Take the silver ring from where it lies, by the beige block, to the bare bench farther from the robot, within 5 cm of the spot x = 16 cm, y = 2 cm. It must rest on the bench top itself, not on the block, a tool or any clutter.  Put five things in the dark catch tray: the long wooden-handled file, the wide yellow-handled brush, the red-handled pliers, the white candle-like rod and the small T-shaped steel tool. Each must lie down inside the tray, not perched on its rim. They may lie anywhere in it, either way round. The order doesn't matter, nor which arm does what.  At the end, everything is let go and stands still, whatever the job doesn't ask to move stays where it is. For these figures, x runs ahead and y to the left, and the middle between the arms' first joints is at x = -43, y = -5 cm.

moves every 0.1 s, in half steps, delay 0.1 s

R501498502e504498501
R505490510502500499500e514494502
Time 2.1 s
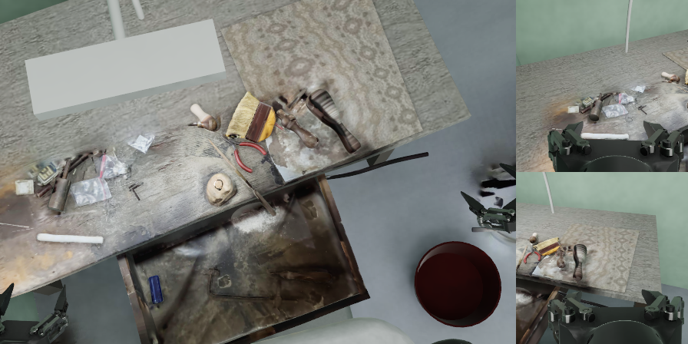C575 R600777322455559567582497558090e596759193 L408776275502558582600499498090e443735134

R511480520505500497500e528486504
R517470528506498495500e544476507
R518460537506496493500e559468511
R518450547509496492500e571458514
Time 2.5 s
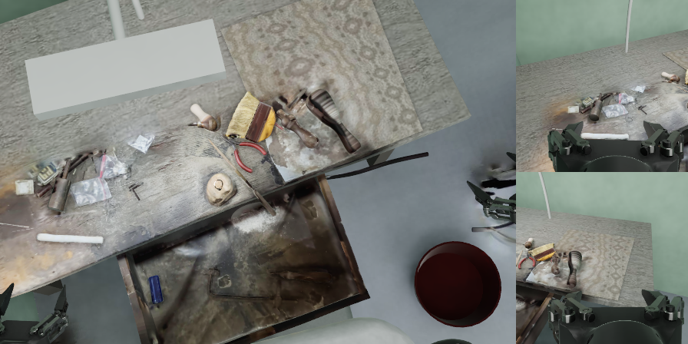C575 R603771328456556570581492558090e603755195 L408776275502558582600499498090e443735134

R513444556509496492500e578448519
R509438563509496492500e586440527
R500432571509494492500e591430537
R488432576506492493500e593420546
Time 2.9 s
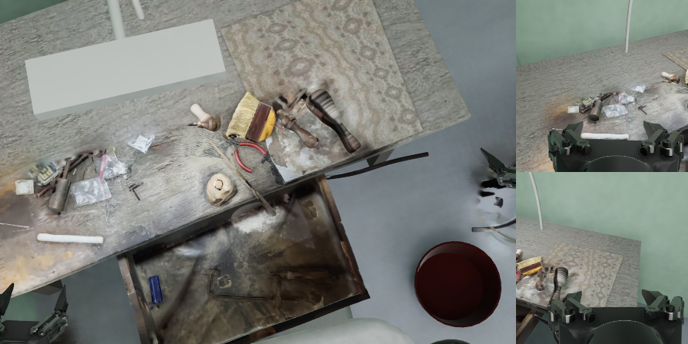C575 R605757341457552574580484558090e618743200 L408776275502558582600499498090e443735134

R475434580506492495500e591410558
R461438584503492497500e587402567
R445448588501492496500e580396582
R430458590497494497500e570394595
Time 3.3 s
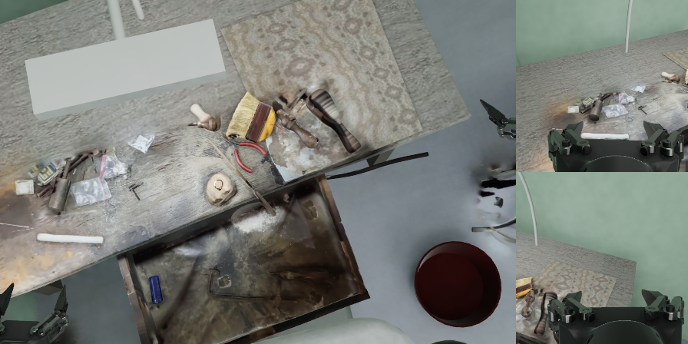C575 R598742358455549575578482559090e634726213 L408776275502558582600499498090e443735134

R412474587492492500500e558392609
R397490582490492499500e542392621
R386510577486494498500e526396631
R374532567482496499500e509402640
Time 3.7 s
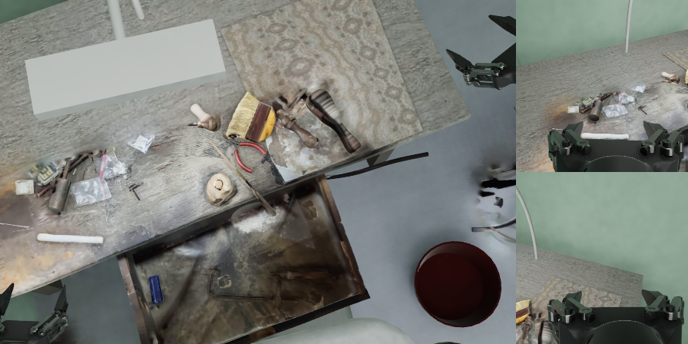C575 R580738376452552571578487562090e643706235 L408776275502558582600499498090e443735134

R367554555478496498500e490410647
R359576540473496494500e473422650
R353594524471498492500e455436654
R351610502470498489500e437448650
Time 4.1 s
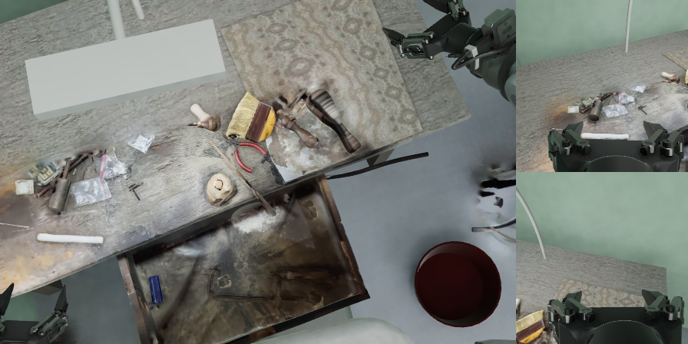C575 R554750386454564562579498561090e639690263 L408776275502558582600499498090e443735134

R358620481468498487500e425460643
R363626464467498484500e412476637
R370640439466496482500e402488628
R379638421467496478500e394500615
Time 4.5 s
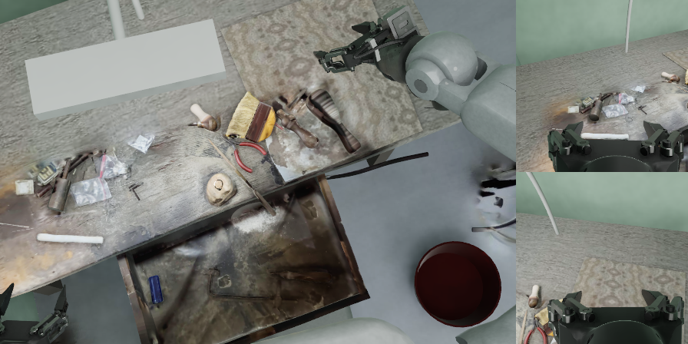C575 R528775381461580546580505559090e623685290 L408776275502558582600499498090e443735134

R393634404467496476500e391510602
R402626392469494476500e389518588
R417616386471492477500e391524574
R428604381474492476500e395528561
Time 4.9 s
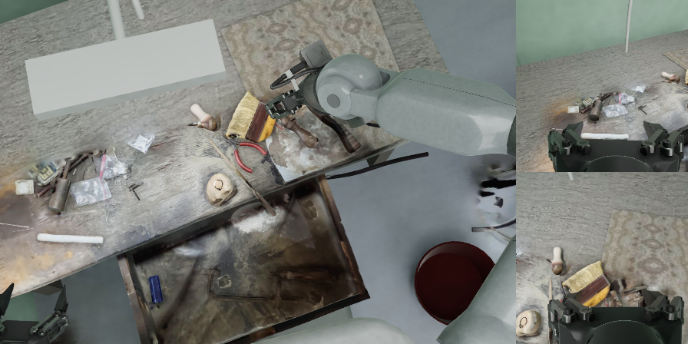C575 R510800361475593526581505559090e603687308 L408776275502558582600499498090e443735134

R442590383478492477500e400530550
R450576385479490479500e410530538
R463562398483492480500e421530529
R471550412486492483500e431526522
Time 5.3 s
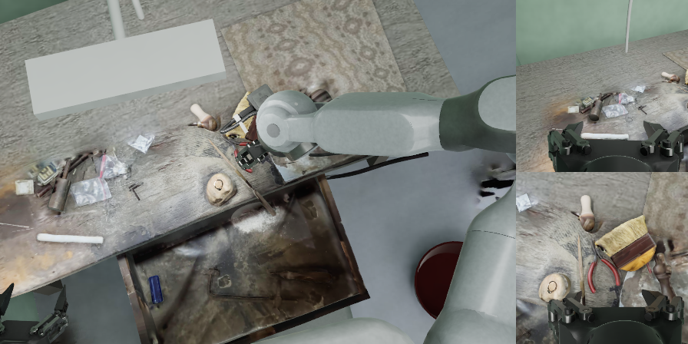C575 R501815339490599511579501562090e586692316 L408776275502558582600499498090e443735134

R477538429489494488500e444522515
R486526448492496491500e460516509
R492516469495496494500e476510505
R497508489e487506502
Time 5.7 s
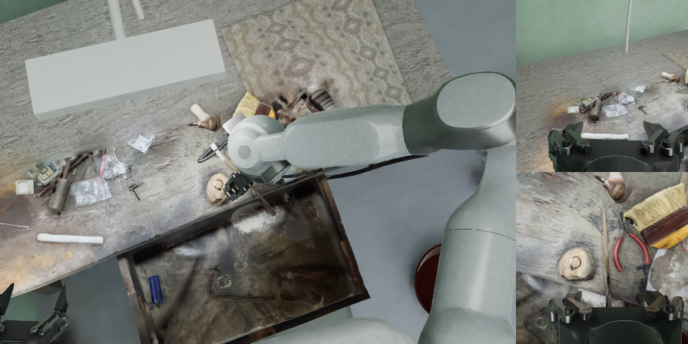C575 R497820328496600505577500564090e577695318 L408776275502558582600499498090e443735134

R501504496
R502504499
R502502499
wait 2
R502510499499500498460
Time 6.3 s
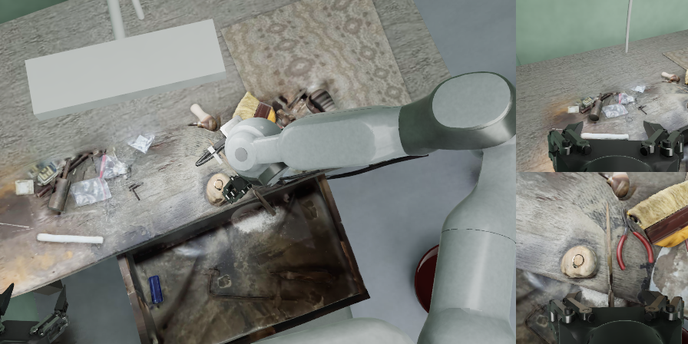C575 R497821328496600505576500565090e576696319 L408776275502558582600499498090e443735134

R501518498499500498460
R501520496500500500460
R501520496500500500467e476482505
R501522496500500500479e469476508
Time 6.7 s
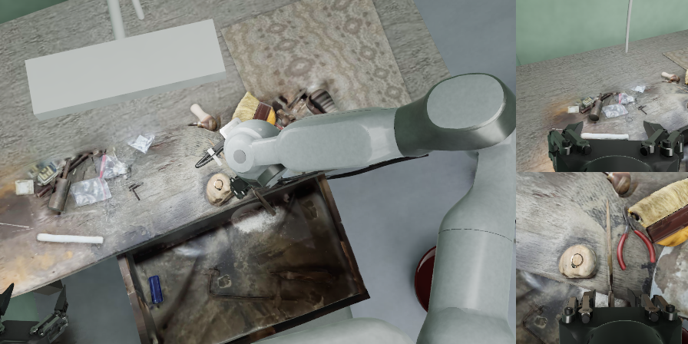C575 R498825327496600503577501564039e574696319 L408776275502558582600499498090e443735134

R503516505502498499490
R501522504
R499530504
R498526499e472494504
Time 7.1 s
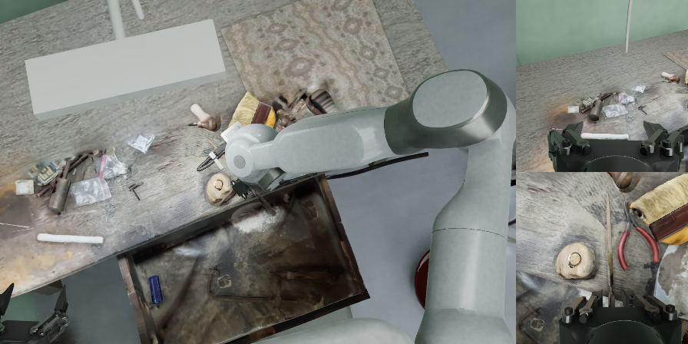C575 R498829328497600505576499565029e570695320 L408776275502558582600499498090e443735134

R499514498e470482504
R498502506
R501504504
R501504504500500500471
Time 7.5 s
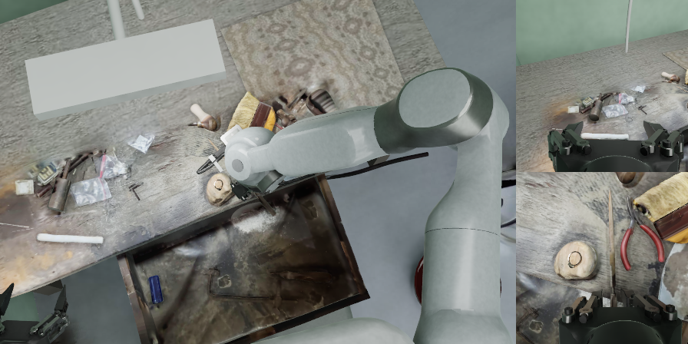C575 R497831327497600504576500565029e567694320 L408776275502558582600499498090e443735134

R501502502500500500471e491492502
R501502498500500500482e491492502
R500500500500500500493
R500500500500500500493
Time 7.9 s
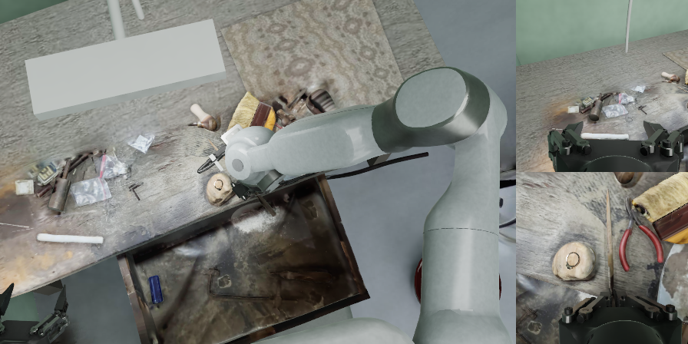C575 R498831328497600504576500565008e566693320 L408776275502558582600499498090e443735134

R500500500500500500493
R500488500
R500476500
R499436502
R498402506e516420494
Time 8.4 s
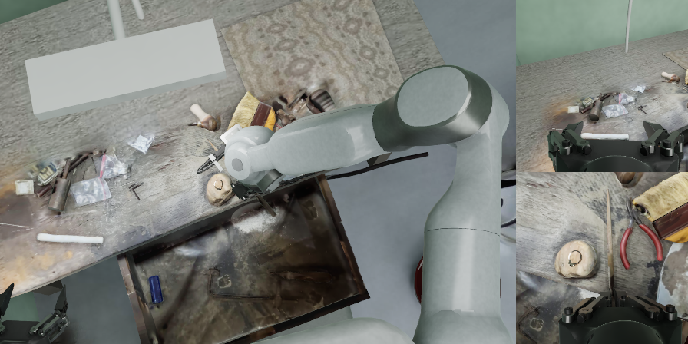C575 R498826326498600503576499565008e567689320 L408776275502558582600499498090e443735134

R495428511e507438496
R500472513
R506498502
hold
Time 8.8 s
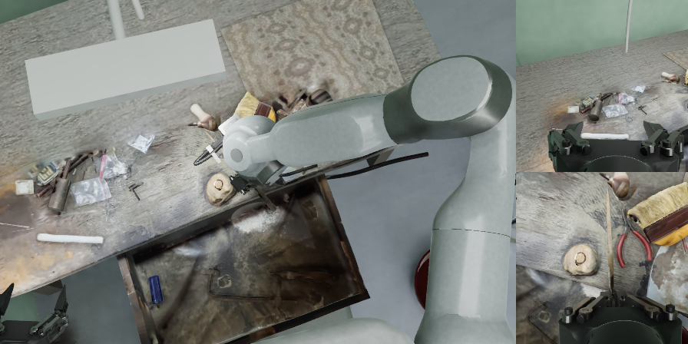C575 R498818327497600504576499565008e568682320 L408776275502558582600499498090e443735134

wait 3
R500500471500492500493
R501500440500486500493
R502502436500486500493
R501502438500486500493
